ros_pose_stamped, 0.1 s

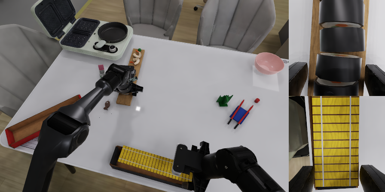R 240 -111 98, 3 27 -96, 100 -5 2, 54. L 546 184 19, 33 2 -94, 5 -100 0, 64. Camera 105 -3 695, 54 12 -83, 22 -97 0
right_pose: {position: {x: 0.2401, y: -0.1110, z: 0.0982}, orientation: {x: -0.719, y: -0.682, z: -0.104, w: 0.087}}
right_gripper: {position: 0.0543}
left_pose: {position: {x: 0.5456, y: 0.1840, z: 0.0187}, orientation: {x: -0.986, y: -0.022, z: -0.167, w: 0.005}}
left_gripper: {position: 0.0639}

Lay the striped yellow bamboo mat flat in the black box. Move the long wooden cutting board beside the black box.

right_pose: {position: {x: 0.2394, y: -0.1015, z: 0.0952}, orientation: {x: -0.711, y: -0.691, z: -0.093, w: 0.091}}
right_gripper: {position: 0.0136}
left_gripper: {position: 0.0232}
